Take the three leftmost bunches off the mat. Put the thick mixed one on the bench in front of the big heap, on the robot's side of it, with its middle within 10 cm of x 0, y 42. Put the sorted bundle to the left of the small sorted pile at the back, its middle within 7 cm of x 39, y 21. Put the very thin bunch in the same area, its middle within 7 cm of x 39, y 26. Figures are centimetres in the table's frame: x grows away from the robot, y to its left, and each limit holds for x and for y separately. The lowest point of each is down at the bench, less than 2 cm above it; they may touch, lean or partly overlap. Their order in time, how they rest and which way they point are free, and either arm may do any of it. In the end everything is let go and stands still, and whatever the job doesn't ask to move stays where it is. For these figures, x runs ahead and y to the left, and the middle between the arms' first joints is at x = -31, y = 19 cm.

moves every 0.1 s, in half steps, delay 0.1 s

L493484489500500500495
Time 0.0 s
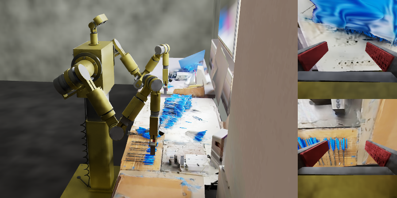C520 R503690585497600500487499401085e458659580 L530687800502600499488499401085e487658816

L486468479500500500495
L478448468500500498491
L473434459500500498494
L475430452500500498490e544440537
L471430457502502498494
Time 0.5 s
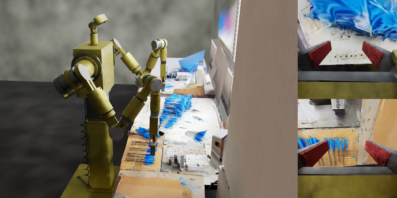C520 R503690585497600500487499401085e458659580 L524675791501600498488498401072e492652811

L474436469502500498491
L478442466500502498495e536440512
L490468483e519464510
L500492498
hold
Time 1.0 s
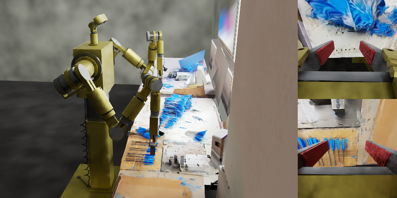C520 R503690585497600500487499401085e458659580 L519661784502600498487499401062e500639816

hold
L499504488500500502500e502500496
L499514454494502505500e500504484
L496526410489506509500e500508468
L490536370485508512500e499510452
L485544341483508514500e497512438
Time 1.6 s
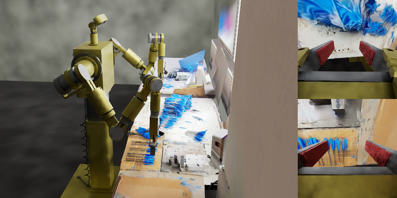C520 R503690585497600500487499401085e458659580 L518665769497600492485492402062e500640811

L478552319483510514500e494512428
L469556308483510512500e490512423
L462556301481510508500e485512419
L459556307482510504500e481510420
L456554316484510502500e479504422
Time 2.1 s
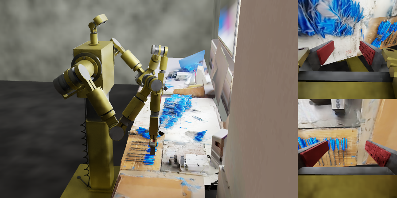C520 R503690585497600500487499401085e458659580 L512680718486596475478473406062e498643791

L454550334486510500500e478500426
L458542358487508495500e479500436
L463532383489506495500e480498448
L470520413492506497500e485496459
L483512454496504496500e491498477
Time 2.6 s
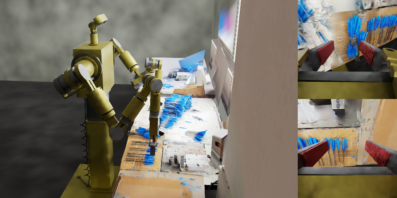C520 R503690585497600500487499401085e458659580 L502690678486592464470462413062e493643775

L492506485e497500492
L498502498
hold
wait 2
L488506499500500500509
L478512500500500500509
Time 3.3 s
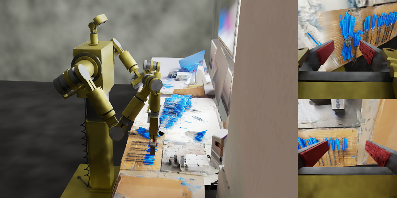C520 R503690585497600500487499401085e458659580 L500692674487592463468461414062e492643772

L476514501500500502508
L480512502
L482512500
L480516498
L478518498
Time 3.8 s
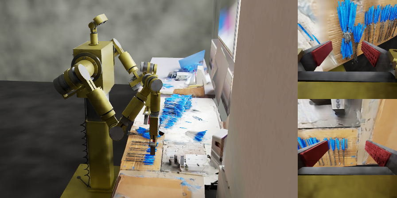C520 R503690585497600500487499401085e458659580 L494695674486592463469461413070e490646773

L484514498
L489518495
L493524493
L493526493
L493520493
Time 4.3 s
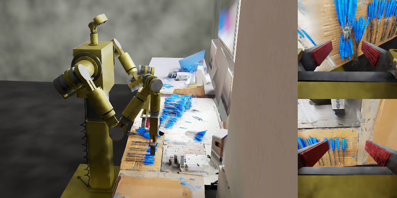C520 R503690585497600500487499401085e458659580 L491700673486592463469461413070e487649773

L495514494e485512492
L498514496e483514490
L498508496500500500460
L500502498500500500460
L500500500500500500460
